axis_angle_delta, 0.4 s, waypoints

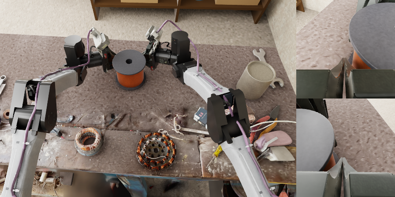R 624 39 58, 35 93 -13, 93 -35 -4, 0. L 622 98 50, 34 -94 -7, -94 -34 0, 0. Camera 1 -10 715, 55 1 -84, 1 -100 0

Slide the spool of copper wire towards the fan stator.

right position: -5.3 2.2 -0.3; rotation: 0.09 0.16 0.98 15.5
left position: -5.7 -1.5 -0.2; rotation: -0.23 0.96 -0.18 4.3
